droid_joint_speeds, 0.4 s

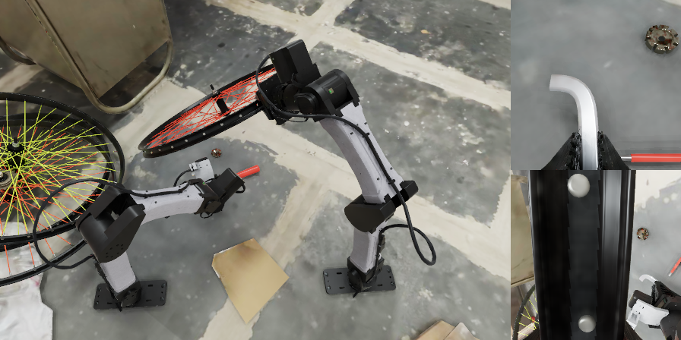R joints 34 107 139 -76 -1 89, 368 -72 378, 58 42 -70, -56 -41 -72, 26. L joints -51 105 60 -25 -46 -62, 326 118 55, 71 26 -66, 33 -94 -2, 13. Camera -158 -33 959, 50 -2 -87, -6 -100 -2

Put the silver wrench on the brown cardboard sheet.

[0.00, -0.05, -0.10, 0.08, 0.00, 0.01, 0.78, -0.45, -0.10, -0.05, -0.26, -0.06, -0.29, 1.00]
